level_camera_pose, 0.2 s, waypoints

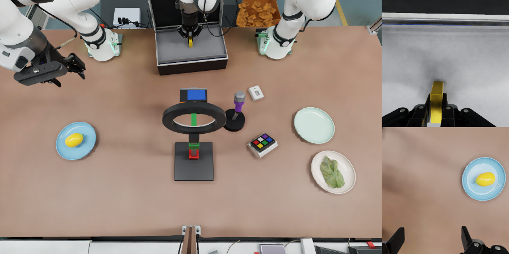R -436 575 377, 0 100 0, -94 0 -35, 84. L -14 814 787, 2 99 -11, 99 -1 11, 17. Camera 943, -1 94 33, 100 1 0
R391644344500600500406500465084 L497703447502599489599499511017

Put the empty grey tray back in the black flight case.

R391644344500600500407500464084 L497705447502599489599499511000
